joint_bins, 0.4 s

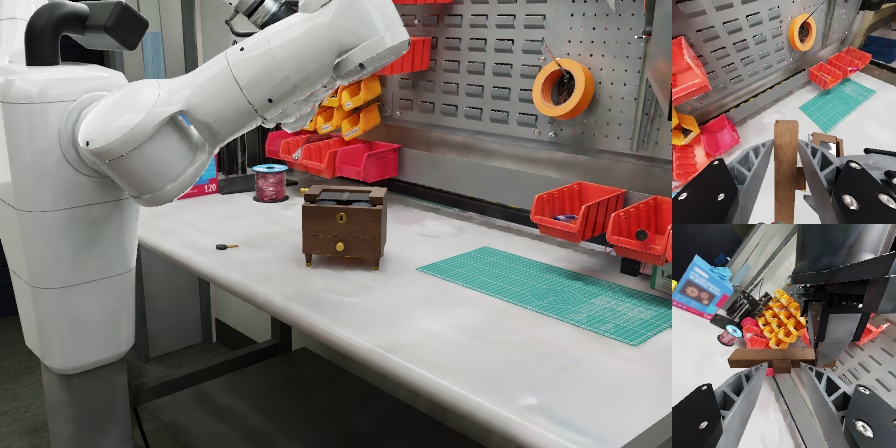R joints 41 -51 -36 -123 74 7 -34, 527 76 327, 78 63 -6, 47 -51 72, 40. L joints 113 59 -127 -86 -124 42 -15, 572 82 363, 60 -41 -69, -64 -76 -11, 27. Camera -434 -978 471, 67 69 -28, 72 -70 0

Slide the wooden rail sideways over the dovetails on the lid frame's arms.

125 122 130 135 129 127 129 122 128 128 128 128 128 128 128 0
